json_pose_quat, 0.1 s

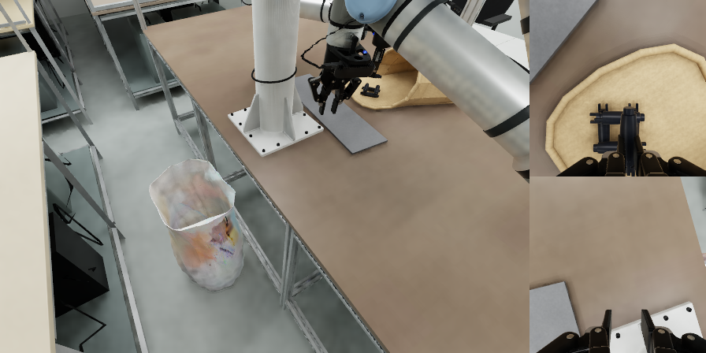R -7 -241 201, -7 -1 -100, -93 36 7, 33. L 427 -36 89, -1 0 -100, 82 57 0, 12. Camera -474 -682 634, 34 57 -75, 85 -52 -2
{"right": {"position": [-0.007, -0.241, 0.201], "rotation": [0.031, 0.566, -0.823, -0.018], "gripper": 0.033}, "left": {"position": [0.427, -0.036, 0.089], "rotation": [0.002, -0.463, -0.887, 0.001], "gripper": 0.012}}

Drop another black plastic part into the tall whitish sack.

{"right": {"rotation": [0.031, 0.567, -0.823, -0.018]}, "left": {"position": [0.326, -0.002, 0.073], "rotation": [0.023, -0.500, -0.865, 0.010], "gripper": 0.000}}
